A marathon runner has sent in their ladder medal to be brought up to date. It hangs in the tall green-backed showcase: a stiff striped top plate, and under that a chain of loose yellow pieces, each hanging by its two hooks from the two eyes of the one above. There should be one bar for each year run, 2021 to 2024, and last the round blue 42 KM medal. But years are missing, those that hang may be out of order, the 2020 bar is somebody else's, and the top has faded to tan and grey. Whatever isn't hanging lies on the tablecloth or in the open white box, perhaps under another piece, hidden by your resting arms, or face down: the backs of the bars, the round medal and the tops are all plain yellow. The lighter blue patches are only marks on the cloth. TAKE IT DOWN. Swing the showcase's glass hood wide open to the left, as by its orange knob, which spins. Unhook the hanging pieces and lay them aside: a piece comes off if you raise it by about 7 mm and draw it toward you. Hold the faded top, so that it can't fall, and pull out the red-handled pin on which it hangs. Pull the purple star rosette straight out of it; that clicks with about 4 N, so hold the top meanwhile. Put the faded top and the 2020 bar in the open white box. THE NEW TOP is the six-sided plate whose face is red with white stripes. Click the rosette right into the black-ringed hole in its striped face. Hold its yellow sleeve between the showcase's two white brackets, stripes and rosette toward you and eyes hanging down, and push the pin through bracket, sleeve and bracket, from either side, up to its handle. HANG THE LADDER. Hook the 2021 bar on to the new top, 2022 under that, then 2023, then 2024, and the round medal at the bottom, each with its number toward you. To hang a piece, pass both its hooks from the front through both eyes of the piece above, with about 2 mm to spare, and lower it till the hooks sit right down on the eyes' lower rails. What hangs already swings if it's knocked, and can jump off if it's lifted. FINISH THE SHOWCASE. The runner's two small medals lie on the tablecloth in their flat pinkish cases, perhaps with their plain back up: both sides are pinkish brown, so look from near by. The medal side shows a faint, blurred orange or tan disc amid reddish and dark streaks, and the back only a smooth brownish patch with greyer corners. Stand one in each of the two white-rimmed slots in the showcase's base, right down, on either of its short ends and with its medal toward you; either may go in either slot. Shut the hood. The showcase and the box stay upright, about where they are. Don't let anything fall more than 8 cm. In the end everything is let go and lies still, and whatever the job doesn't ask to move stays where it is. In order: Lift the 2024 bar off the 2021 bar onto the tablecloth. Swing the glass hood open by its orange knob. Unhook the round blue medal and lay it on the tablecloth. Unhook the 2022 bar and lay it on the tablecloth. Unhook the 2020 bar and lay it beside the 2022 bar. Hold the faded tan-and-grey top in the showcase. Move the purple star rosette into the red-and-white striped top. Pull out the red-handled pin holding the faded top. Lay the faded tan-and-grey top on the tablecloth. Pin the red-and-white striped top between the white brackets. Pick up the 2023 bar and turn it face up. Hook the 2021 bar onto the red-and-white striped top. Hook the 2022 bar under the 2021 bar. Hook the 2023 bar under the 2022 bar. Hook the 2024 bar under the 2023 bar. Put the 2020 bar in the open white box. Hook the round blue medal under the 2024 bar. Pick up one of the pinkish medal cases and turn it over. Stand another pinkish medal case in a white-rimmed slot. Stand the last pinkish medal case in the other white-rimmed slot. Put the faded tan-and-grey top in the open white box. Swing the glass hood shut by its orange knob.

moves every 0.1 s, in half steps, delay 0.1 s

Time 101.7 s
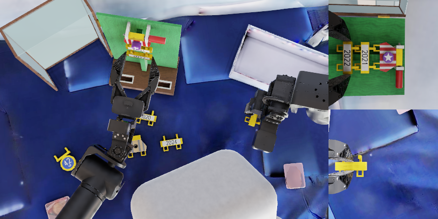C580 R566772292499600500405499531018e632670251 L483732328520483596598501479068e430718197

L501498506
L503500506
L501504504
L502508502
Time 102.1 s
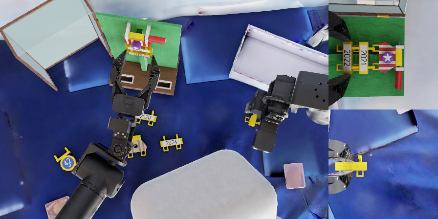C580 R566772292499600500405499531018e632670251 L483732330520482596598501480068e430718198

L500510500
L500510500
L500506500
hold
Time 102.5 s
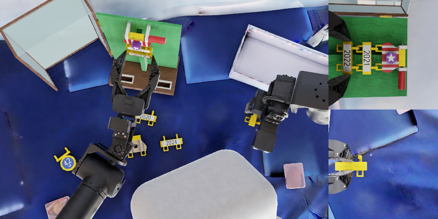C580 R566772292499600500405499531018e632670251 L483733330520483596598501480068e431718198

hold
hold
L502500500500500502516
L502500500500500502516
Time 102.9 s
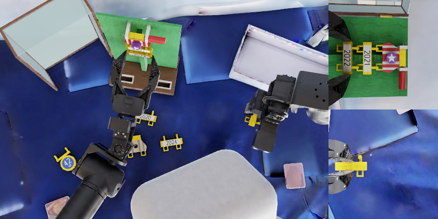C580 R566772292499600500405499531018e632670251 L483733330520483596598501480068e431718198

L500500500500500500513
L500502500500500500506
hold
hold
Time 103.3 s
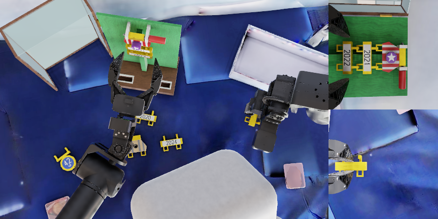C580 R566772292499600500405499531018e632670251 L483733330520483596598501479082e431718198

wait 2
R486496496495516507490 L495504477
R470492494492530515490 L491508457
R453486492491546523490 L491510430498514504500
R439482488488560529490 L497506413495528505500
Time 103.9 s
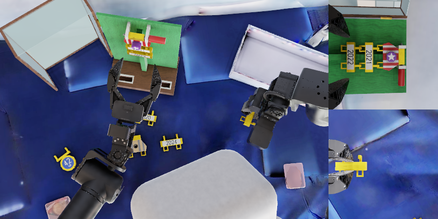C580 R561770291491600497412493546018e633670250 L483734324522483596597501477082e427716195

R435480486482562532490 L504498420493548509500
R436478484478560531490 L517490432491564511500
R439474488474560531490 L508480435491566511500e402428506
R437472488472558531490 L507480430490566513500e420430510
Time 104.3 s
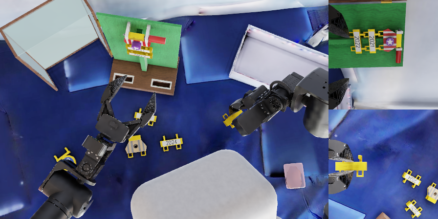C580 R547766289466594493445486582018e634670248 L486734308558490581582503442082e409705191

R442470493466558528490 L499484425490564513500
R441468488462556529490 L494482423492564513500
R440466494460554529490e498522488 L488486420492562513500
R444466493456550527490e496526487 L484488419490560515500
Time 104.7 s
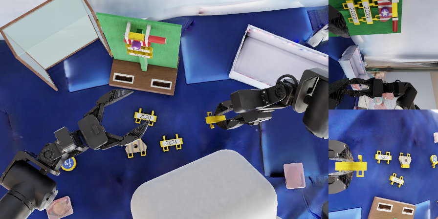C580 R534759286442581489486503599017e634671247 L487730291590501544544503410082e396692195

R444464493452548526490 L484490439493546511500
R448464493450546526490 L485490460495532507500
R450462496448542526490 L493500479498516504500
R450464496444538525490 L494500497
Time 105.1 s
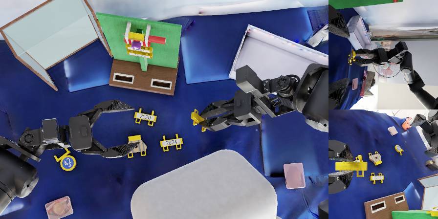C580 R522751284423562487516539590017e633676245 L485728279599508515515500401082e391685199

R452462496440536525490
R454460494438532524490
R456460496436528524490
R458458497436524526490e472548494
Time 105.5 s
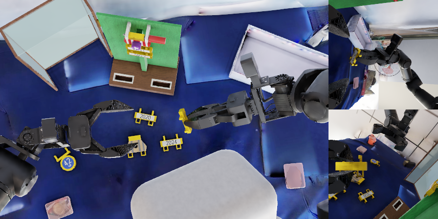C580 R511741283409539485524578558017e629682245 L484728279599509514514500401082e391685200

R460458495436518524490e469550494
R462460495434516524490
R472468500449512518490
R482482498462508511490
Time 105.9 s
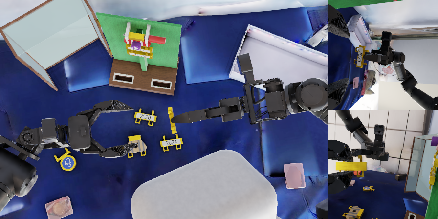C580 R503731282402515485513598514017e623691245 L484728279599509514514500401082e391685200

R490492497481504506490
R497504494
R501504496
hold
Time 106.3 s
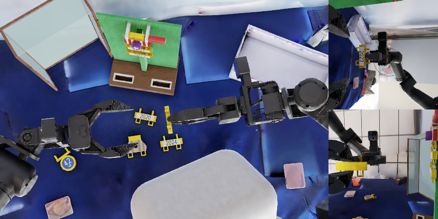C580 R501730282401509486509600501017e622693245 L484728279599509514514500401082e391685200

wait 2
L531502506
L563506512498502500500
L587502511
L589502513498504498500
